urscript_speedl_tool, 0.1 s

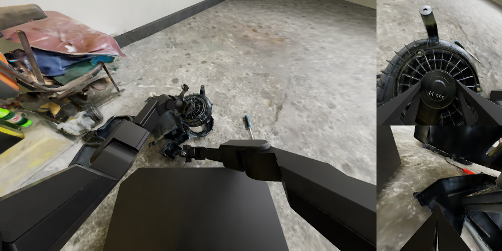R -74 712 201, -90 43 11, 0 -24 97, 0. L 12 512 426, 68 63 37, 62 -23 -75, 65. Base. Camera 751, 0 87 50, 100 0 0

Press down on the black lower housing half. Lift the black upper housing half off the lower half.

speedl(in_tool([-0.002, 0.000, -0.003, 0.00, 0.00, 0.00]), a=5) # right
rq_move(255) # right
speedl(in_tool([0.000, 0.000, 0.000, 0.00, 0.00, 0.00]), a=5) # left
rq_move(196) # left
set_base([0.000, 0.000, 0.00])
